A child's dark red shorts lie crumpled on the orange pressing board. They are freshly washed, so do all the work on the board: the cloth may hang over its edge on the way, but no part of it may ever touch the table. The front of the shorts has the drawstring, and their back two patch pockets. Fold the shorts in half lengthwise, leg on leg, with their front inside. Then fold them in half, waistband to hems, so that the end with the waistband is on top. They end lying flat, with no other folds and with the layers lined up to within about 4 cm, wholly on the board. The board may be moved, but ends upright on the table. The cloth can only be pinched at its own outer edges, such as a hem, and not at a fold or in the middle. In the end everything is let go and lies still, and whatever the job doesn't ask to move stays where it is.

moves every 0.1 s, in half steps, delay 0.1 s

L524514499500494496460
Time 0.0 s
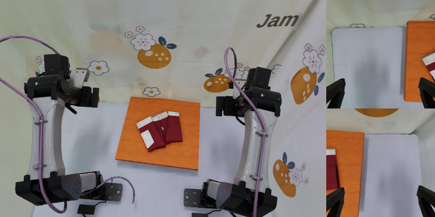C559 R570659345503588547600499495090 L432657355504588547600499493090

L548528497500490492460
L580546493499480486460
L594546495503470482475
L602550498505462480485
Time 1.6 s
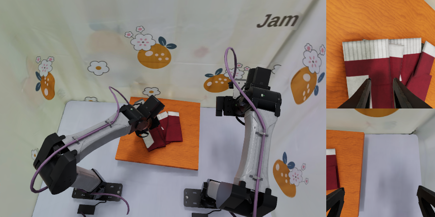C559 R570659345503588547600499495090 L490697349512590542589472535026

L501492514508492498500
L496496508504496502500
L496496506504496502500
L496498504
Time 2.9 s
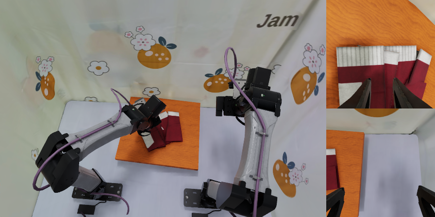C559 R570659345503588547600499495090 L492698352512588546587468538026

L512532501
L510526501
L508520502
L506522500
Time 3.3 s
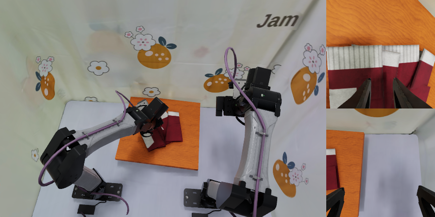C559 R570659345503588547600499495090 L494702353512588546587468538026

L504524500
L504528498
L502522496
L502516496
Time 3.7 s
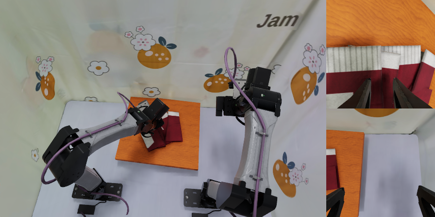C559 R570659345503588547600499495090 L495704353512588547587468538026

L500510496
L500510496
L498512494
L498512494
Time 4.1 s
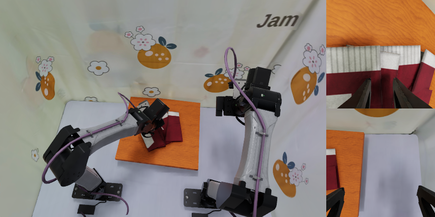C559 R570659345503588547600499495090 L495705354513587547587467538026

L498510494
L498506496
hold
hold
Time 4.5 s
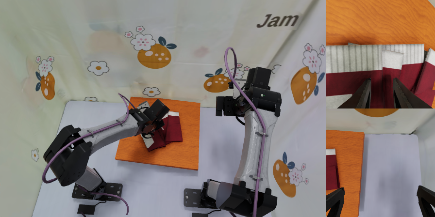C559 R570659345503588547600499495090 L495706353512588546587468538026

hold
L502504500
L502508502
L502506502
L502504500
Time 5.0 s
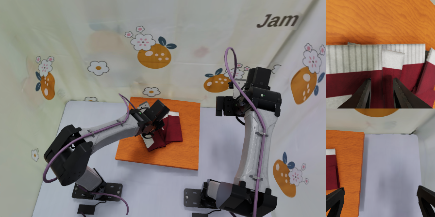C559 R570659345503588547600499495090 L495706353512588546587468538026

hold
hold
hold
hold
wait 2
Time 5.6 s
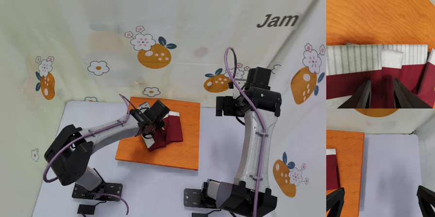C559 R570659345503588547600499495090 L495706353512588547587468538026

hold
hold
L500506500
L500508500
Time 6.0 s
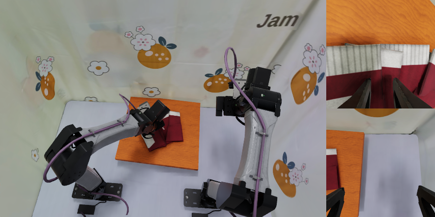C559 R570659345503588547600499495090 L495707353512588546587468538026

L500506500
L500506500
L500504498
L500506498
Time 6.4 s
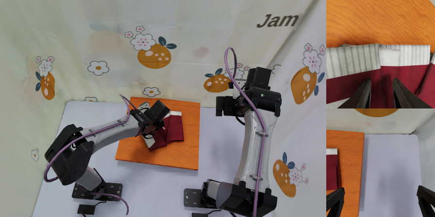C559 R570659345503588547600499495090 L496707353512587547587468538026

L500504498
L498504498
L498504496
L498504496
L498504496
L498504496
L498504496
L498504496
L498504496
L500504496
L498504496
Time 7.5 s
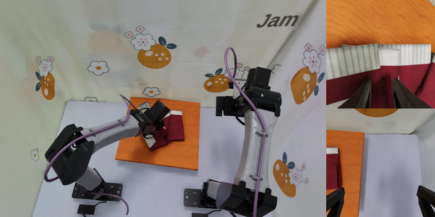C559 R570659345503588547600499495090 L496707354512587547587468538026

L500504498
L500504496
L500504498
L500504498
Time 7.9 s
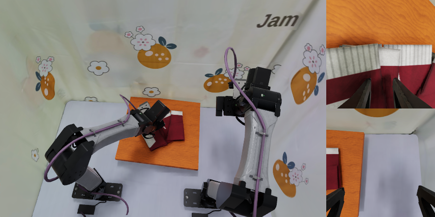C559 R570659345503588547600499495090 L496707353512587547587468538026

L500502498
L500502498
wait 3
L498498498500500500474
L498496498500500500474
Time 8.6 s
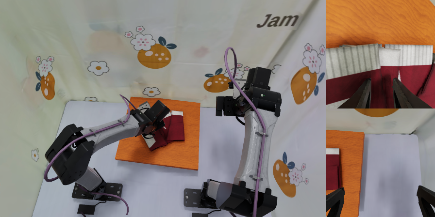C559 R570659345503588547600499495090 L496707353512588547587468538019

L500494500500500500488
L498494502502500500488
L500492502502500500488
L500492504
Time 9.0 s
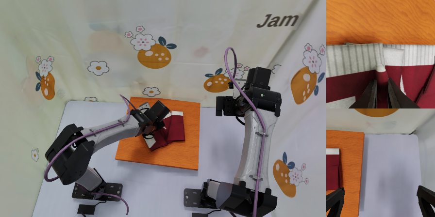C559 R570659345503588547600499495090 L496708353512588546587468538012

L500492502
L500492504
L500492504
L500492504
L500492502
L500492502
L500494502
L500494504
L500494502
L500494502
L500494502
L500494504
L500494502
L500494502
L502494502
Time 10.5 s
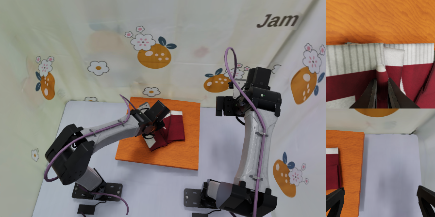C559 R570659345503588547600499495090 L495708353512588546587469538012

L502496504
L502496504
L502496504
L502496504
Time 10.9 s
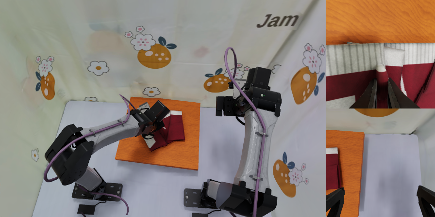C559 R570659345503588547600499495090 L495708352511588545587469538012

L502496504
L502496504
L502496504
L502496504
L502498502
L504498502
L508472498510506503490
L512446491518512507490
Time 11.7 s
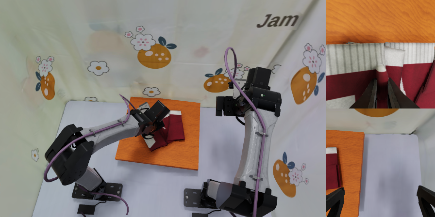C559 R570659345503588547600499495090 L495707352511588546587469538012

L507410486529514510490
L497386486535514512490
L480388493531506510490
L468404500522498507490
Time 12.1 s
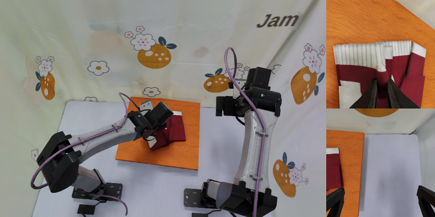C559 R570659345503588547600499495090 L497694350513582556590467527012

L470446502512496507490
L480480499504498508490
L488500501500500508490
L494502500
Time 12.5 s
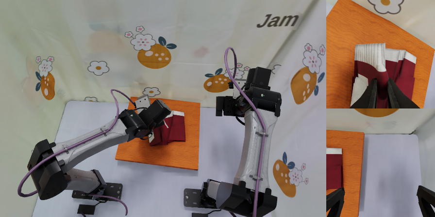C559 R570659345503588547600499495090 L494684350512577562591466525012

hold
L500500504
L502498504
L502498504
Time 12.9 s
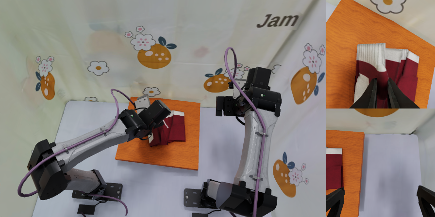C559 R570659345503588547600499495090 L493684349510578562591468525012

hold
hold
hold
hold
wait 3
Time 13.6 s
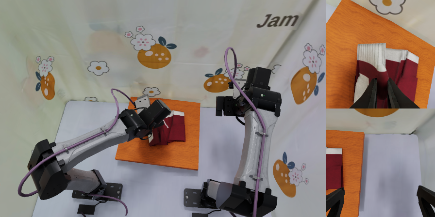C559 R570659345503588547600499495090 L494684350510578562592468525011

hold
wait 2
R486500503505494516460 L498466494514508505490
R470500506510488531460 L493432486527516511490
R452500509517480547464 L489402483532526506490
